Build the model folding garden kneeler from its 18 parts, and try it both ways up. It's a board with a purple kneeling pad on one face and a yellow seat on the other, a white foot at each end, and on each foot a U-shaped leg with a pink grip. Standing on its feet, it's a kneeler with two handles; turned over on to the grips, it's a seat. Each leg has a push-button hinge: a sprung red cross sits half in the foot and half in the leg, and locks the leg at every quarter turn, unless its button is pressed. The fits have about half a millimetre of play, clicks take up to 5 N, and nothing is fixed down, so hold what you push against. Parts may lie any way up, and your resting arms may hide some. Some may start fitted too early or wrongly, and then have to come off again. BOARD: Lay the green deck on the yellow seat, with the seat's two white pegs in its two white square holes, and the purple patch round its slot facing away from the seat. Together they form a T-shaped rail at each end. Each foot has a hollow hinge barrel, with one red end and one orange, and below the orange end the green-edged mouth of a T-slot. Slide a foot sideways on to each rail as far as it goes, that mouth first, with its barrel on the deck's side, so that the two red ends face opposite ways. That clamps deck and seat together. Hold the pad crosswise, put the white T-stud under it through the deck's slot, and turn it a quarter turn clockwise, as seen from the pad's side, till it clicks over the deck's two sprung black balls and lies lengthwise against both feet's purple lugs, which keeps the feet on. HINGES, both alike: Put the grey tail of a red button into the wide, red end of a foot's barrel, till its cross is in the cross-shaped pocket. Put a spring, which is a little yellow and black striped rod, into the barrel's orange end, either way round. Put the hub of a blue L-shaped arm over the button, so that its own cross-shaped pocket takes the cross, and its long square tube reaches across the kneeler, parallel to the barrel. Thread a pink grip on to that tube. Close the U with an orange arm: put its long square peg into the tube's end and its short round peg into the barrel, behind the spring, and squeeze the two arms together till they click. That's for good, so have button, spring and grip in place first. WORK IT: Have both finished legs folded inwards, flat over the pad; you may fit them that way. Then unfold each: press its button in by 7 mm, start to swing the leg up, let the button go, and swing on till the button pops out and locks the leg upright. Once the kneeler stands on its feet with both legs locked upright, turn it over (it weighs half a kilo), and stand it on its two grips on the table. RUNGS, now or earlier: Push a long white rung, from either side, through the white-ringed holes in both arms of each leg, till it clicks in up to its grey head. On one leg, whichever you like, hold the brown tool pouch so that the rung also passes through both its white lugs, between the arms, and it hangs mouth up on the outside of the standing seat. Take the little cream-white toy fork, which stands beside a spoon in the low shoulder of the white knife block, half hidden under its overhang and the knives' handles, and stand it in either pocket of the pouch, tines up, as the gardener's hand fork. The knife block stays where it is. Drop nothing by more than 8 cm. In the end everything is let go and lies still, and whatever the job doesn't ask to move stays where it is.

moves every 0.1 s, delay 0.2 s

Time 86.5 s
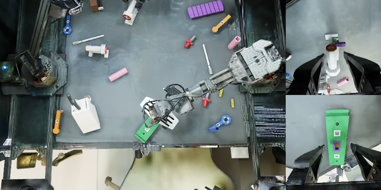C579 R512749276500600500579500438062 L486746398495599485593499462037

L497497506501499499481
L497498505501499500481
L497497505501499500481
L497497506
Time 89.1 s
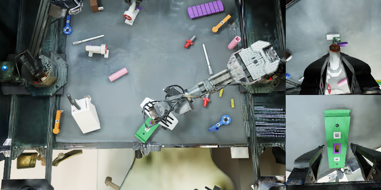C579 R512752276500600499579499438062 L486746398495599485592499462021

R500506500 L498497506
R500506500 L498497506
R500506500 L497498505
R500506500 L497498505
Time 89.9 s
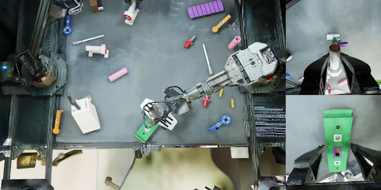C579 R511756275500600499579499438062 L486746398495599485592499462021

R500506500 L498497505
R500507500 L498497505
R500507500 L498497505
R500505501 L498497505
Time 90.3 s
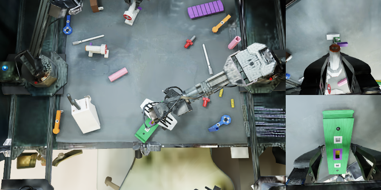C579 R511758275500600499579499438062 L486746398495599485592499462021

R500504501 L498497506
R500503501 L497498505
R500502500 L498497505
L498497506
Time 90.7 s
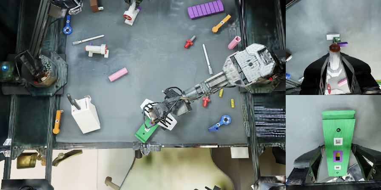C579 R511760275500600499579499438062 L486746398495599485592499462021

L498497505
L497498506
L498497505
L498497505
L498497506
R500501500499501500460 L498497506
R500500500499501500460 L498497505
R500499500500500500460 L498498505
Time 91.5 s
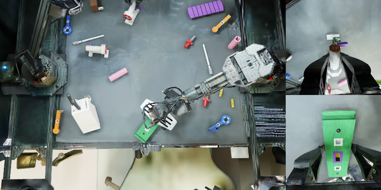C579 R512760275500600499579499438058 L486746398495599485592499462021

R501501500500500500460 L497498505
R500500501500500500460 L498497505
L498497506
L498497506
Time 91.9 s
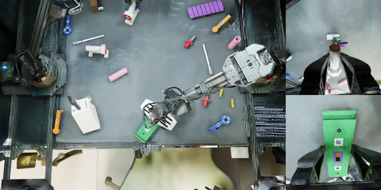C579 R511760275500600499579499438054 L486746398495599485592499462021

L498497505
L498497505
L498497506
L498497505
L497497505
L498497506
R500494500 L498497506
R500488501 L498497506
R500473501500497500490 L497498506
R499459502500493501490 L498497506
R495456501499493503490 L498497505
R493448501498491504490 L498498505
R493446503498487504490 L498498505
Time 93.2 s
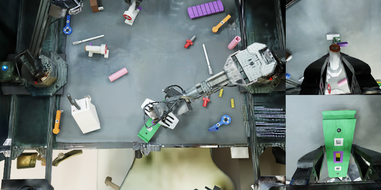C579 R514756276504600501582497442054 L486746398495599485592499462021

R493448503498487504490 L498498505
R493447504499485505490 L498498504
R494445505499482505490 L498498505
R494454503498487505490 L498497505
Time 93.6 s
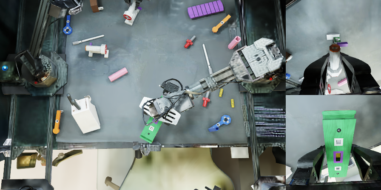C579 R513744277504600500590496456054 L486746398495599485592499462021

R494454505499487504490 L498498505
R495451507499483504490 L498497504
R496447509499479505490 L498498505
R496446510499479505490 L498498505
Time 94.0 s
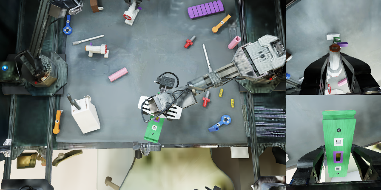C579 R513733279505600500597496475054 L486746398495599485592499462021

R496448510499479505490 L498498505
R496449510499479505490 L498498505
R497451512499479505490 L498497505
R497452512499479505490 L498497505
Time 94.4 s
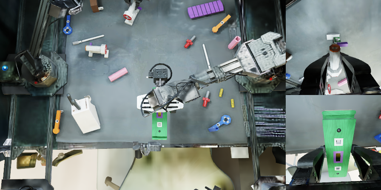C579 R513721281505600500600495503054 L486746398495599485592499462021

R498455513499479505490 L498497505
R499457513499479505490 L498497505
R499460513499479504490 L498497505
R499460512499479505490 L498497505
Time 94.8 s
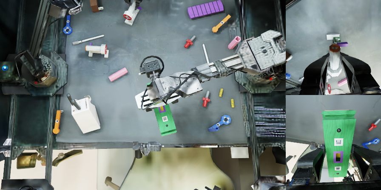C579 R513710285504600501595496532054 L486746398495599485592499462021

R499464513499479504490 L498497505
R498468513499479504490 L498497505
R498473514500479504490 L498498505
R498478514500479503490 L498497505
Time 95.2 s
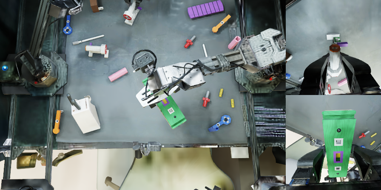C579 R513700289503600500582498557054 L486746398495599485592499462021

R498481514500479503490 L498498505
R498482514500479503490 L499497505
R498484514500479502490 L498498505
R498486514500479502490 L498498505
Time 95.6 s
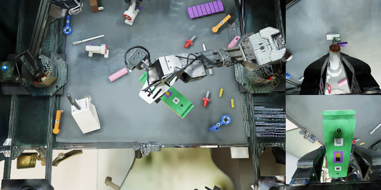C579 R513694293502600500563499578054 L486746398495599485592499462021

R498489514500479503490 L498498505
R499489514500479503490 L498498504
R499491514500479503490 L498498505
R500491514500479503490 L499497505
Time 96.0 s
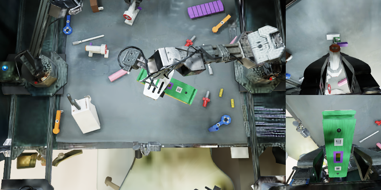C579 R513692298502600500538499592054 L486746398495599485592499462021

R500493514500479503490 L498498505
R501493514500480504490 L498498504
R502494514500479504490 L498498505
R502495515500479504490 L498498505
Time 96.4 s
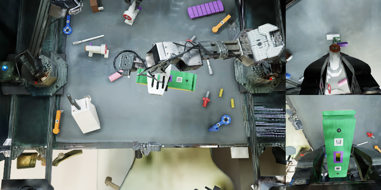C579 R513693302503600500511499599054 L486746398495599485592499462021

R502497514500479504490 L498492504
R501500515500479504490 L498485504
R501502514500479504490 L500479499501503499490
R501504514500479504490 L503475493501508498490
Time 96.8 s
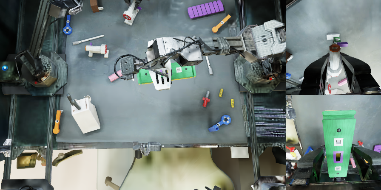C579 R513696307503600501483500598054 L485746398494599484592500462021

R501506513500479504490 L507478482502515497490
R501507513500479503490 L511481471502521497490
R500509513500479503490 L513488462501525498490
R500511512500479503490 L515492454500527499490
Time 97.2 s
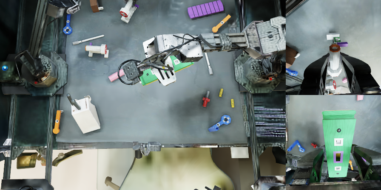C579 R514702311502600501456501590054 L483742399492599486589500454021

R500513512500479504490 L514493454500526499490
R500515512500479504490 L513493455500526498490
R499517512500479504490 L511493457500526498490
R499519511500479503490 L510494458500526499490
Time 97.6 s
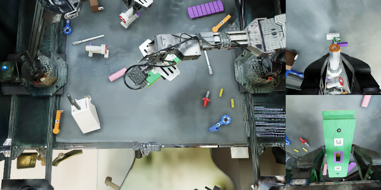C579 R514710315502600500432501573054 L485741389489599489572500431021

R499520510500479503490 L510493457500526499490
R499523509500479503490 L510494456500526499490
R498525509500479504490 L511494455500526499490
R498526509500479504490 L509495456500526499490
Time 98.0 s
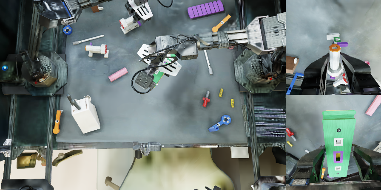C579 R514720319502600500414502552054 L487741380486599492550500413021

R498529509500479503490 L509495457500526499490
R498531508500480503490 L508495457500525499490
R497521506500487502490 L507495466499518499490
R498522504501490501490 L508495471499513499490
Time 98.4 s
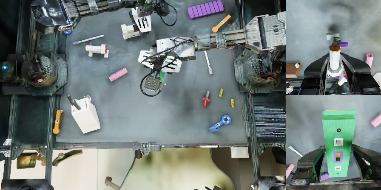C579 R515732322500600500403500526054 L489740370484599497524501403021

R498523503501491501490 L509496474499510499490
R497523503500491501490 L509496475500510499490
R497520503500492500490 L510496474500509499490
R497515503500494500490 L510496475499508499490
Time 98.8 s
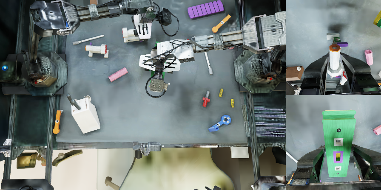C579 R514740324499600500401499511054 L490740365484599499511501401021

R499513502500496500490 L509496478499507499490
R498510501500497501490 L510496482499505499490
R498508501500497501490 L510497482499504499490
R498507501 L510498482499504499490
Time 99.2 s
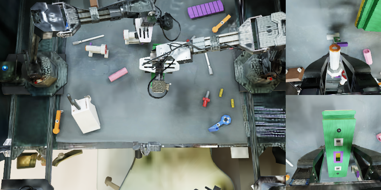C579 R514746324500600500400500503054 L491740362484599500507501400021

R499506502500498500490 L509500481499504500490
R499506502 L509501481499504500490
R498505501500498500490 L509501481499504500490
R498504501 L509501481499504500490
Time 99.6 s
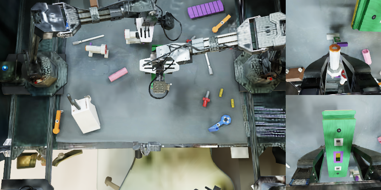C579 R514749324499600500400499500054 L492739362485599500506501400021

R498502501 L507501483499503500490
R498500501 L506501483499503500490
R498500501 L506502483499503500490
R498500501 L506502483499503500490
